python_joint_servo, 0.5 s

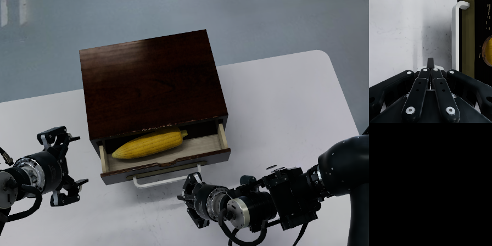R joints 101 -15 -33 108 82 -22 20, 340 -7 139, 39 41 -82, 91 -1 42, 0. L joints -132 48 54 -95 -68 2 33, 422 193 303, 40 -43 -81, 89 -1 45, 87. Camera 98 40 1155, 39 -8 -92, -20 -98 0
right.servo_j([1.757, -0.255, -0.583, 1.881, 1.431, -0.379, 0.342])
right.gripper.move(0.000)
left.servo_j([-2.306, 0.844, 0.948, -1.663, -1.189, 0.032, 0.576])
left.gripper.move(0.087)

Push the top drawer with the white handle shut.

right.servo_j([1.758, -0.257, -0.586, 1.864, 1.423, -0.372, 0.322])
left.servo_j([-2.314, 0.867, 0.951, -1.665, -1.181, 0.019, 0.582])
